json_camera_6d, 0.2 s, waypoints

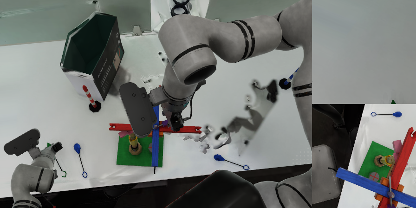R 31 33 694, -4 32 95, -38 -88 28, 26. L -365 153 992, -25 -8 96, 84 -50 18, 19. Camera 1017, 0 -36 -93
{"right": {"position": [0.031, 0.033, 0.694], "rotation": [-0.925, 0.345, -0.159, -0.377, -0.883, 0.279], "gripper": 0.026}, "left": {"position": [-0.365, 0.153, 0.992], "rotation": [-0.471, -0.860, -0.196, 0.845, -0.504, 0.181], "gripper": 0.019}}

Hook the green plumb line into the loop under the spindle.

{"right": {"position": [0.028, 0.021, 0.696], "rotation": [-0.929, 0.325, -0.175, -0.360, -0.903, 0.235], "gripper": 0.027}, "left": {"position": [-0.365, 0.146, 0.963], "rotation": [-0.508, -0.833, -0.219, 0.829, -0.541, 0.138], "gripper": 0.000}}
